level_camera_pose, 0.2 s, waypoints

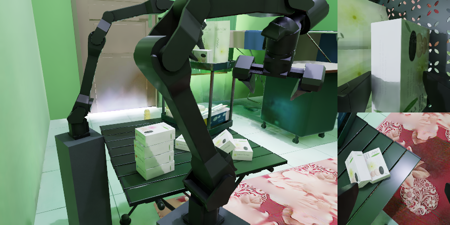R 260 136 577, 22 80 55, 88 8 -47, 86. L 123 69 978, 65 72 26, -55 68 -48, 48. Camera 373, 0 31 95, 100 0 0
R565534394522580555588508453086 L531517494565572526445568452048

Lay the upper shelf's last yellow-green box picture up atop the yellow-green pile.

L531518495564572526444567452042
